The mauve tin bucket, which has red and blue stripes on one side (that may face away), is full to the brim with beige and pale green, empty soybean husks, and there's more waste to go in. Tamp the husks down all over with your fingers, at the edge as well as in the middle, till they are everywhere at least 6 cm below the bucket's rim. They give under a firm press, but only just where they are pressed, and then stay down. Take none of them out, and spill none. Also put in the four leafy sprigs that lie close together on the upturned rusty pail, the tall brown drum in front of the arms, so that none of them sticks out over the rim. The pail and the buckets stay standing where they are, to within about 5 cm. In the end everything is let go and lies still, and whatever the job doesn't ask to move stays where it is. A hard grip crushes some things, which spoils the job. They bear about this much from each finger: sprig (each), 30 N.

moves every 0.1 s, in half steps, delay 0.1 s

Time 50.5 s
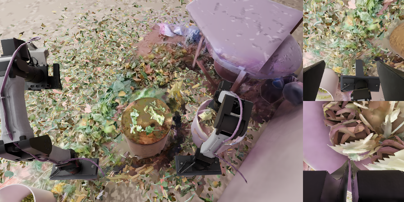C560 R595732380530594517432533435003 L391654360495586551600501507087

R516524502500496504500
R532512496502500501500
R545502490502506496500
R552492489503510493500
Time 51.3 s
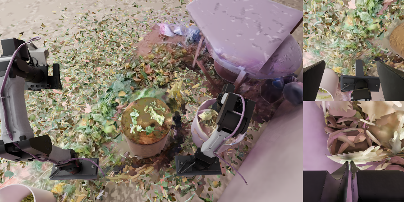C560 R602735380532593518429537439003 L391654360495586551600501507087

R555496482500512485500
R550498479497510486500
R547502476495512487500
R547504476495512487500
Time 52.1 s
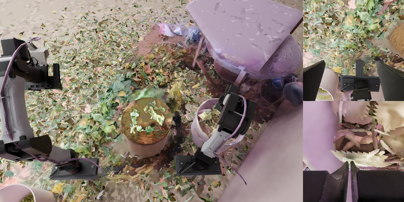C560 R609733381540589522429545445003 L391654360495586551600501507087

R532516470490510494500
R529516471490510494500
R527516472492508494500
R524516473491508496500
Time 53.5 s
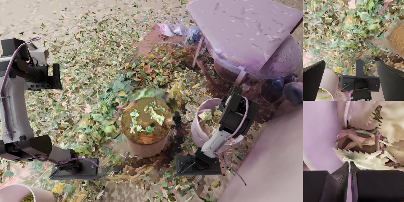C560 R613735379540589520429544445003 L391654360495586551600501507087

R491598412459500509500
R488600408459500509500
R488598413462500508500
R486598414464500509500
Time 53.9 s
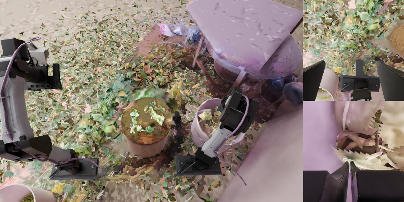C560 R613738379540590519429544445003 L391654360495586551600501507087

R486598414464500509500
R485592411464500509500
R485588411464500509500
R483590411464500509500
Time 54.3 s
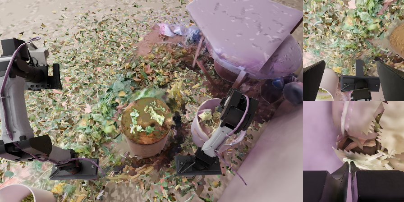C560 R613741380540589520430544445003 L391654360495586551600501507087

R483594411463500511500
R483598411463502511500
R483596411463502511500
R481594410463502511500
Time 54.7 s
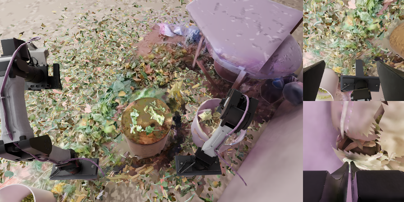C560 R613742380540589521430545444003 L391654360495586551600501507087

R482590408461502510500
R484588409461502510500
R484586409461502510500
R484586409461502510500
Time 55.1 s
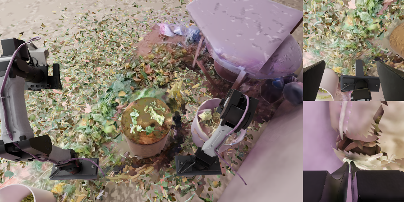C560 R613743380540589521430545444002 L391654360495586551600501507087

R484584409461502510500
R484584409461502510500
R484584409461502510500
R495570407464506509500
R506556407465510507500
R510558402463512506500
R512564392460516507500
R509576389458516507500
R507580388458514507500
R506580390458514507500
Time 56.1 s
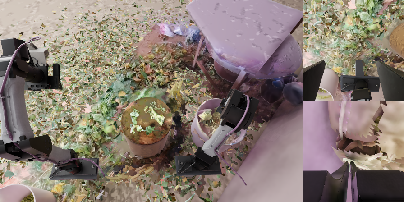C560 R613743380539590521429543445002 L391654360495586551600501507087

R505582389458512507500
R502584390457512504500
R498586389456512506500
R499586387456512506500
R498586389456512506500
R499586387456512506500
R499584387456512506500
R499584387456512506500
R499584387456512506500
R498584389456512506500
R499584387456512506500
R501566409461512501500
R500548431467514497500
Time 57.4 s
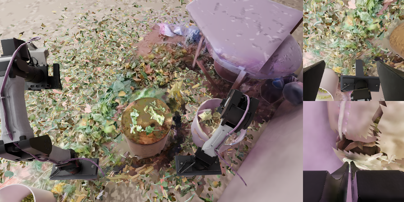C560 R614743380538590521428543446002 L391654360495586551600501507087

R500530452470516494500
R497518466473514493500
R495484474477508497500
R496448483483500504500
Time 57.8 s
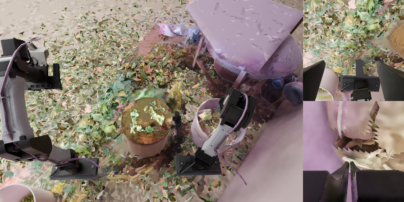C560 R612742380541590512426541446002 L391654360495586551600501507087

R489412485488488512540
R488378504497480518540
R472362521511472522540
R449374520517468527540
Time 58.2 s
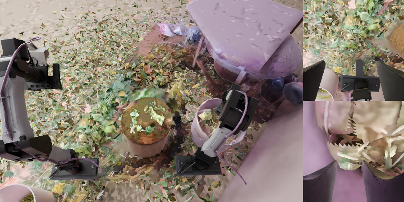C560 R607731374530595502426524437050 L391654360495586551600501507087

R427414504514466529537
R422440500514468529518
R428454501513474525500
R440464499511478520500
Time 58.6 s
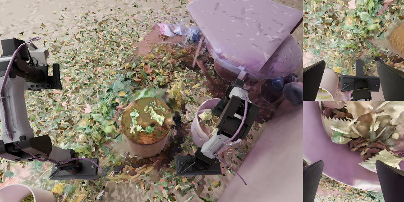C560 R597722372516598507432516429087 L391654360495586551600501507087

R444478494509482519500
R449486492508482518500
R452488491508484516500
R457486493507486514500
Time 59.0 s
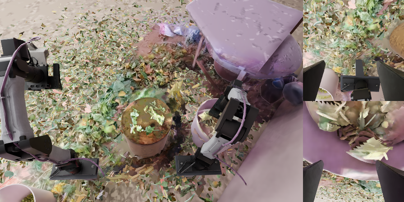C560 R591722370508599509436512424087 L391654360495586551600501507087

R463484495508488512500
R468482498508488512500
R468484498508490512500
R470484499509490510500
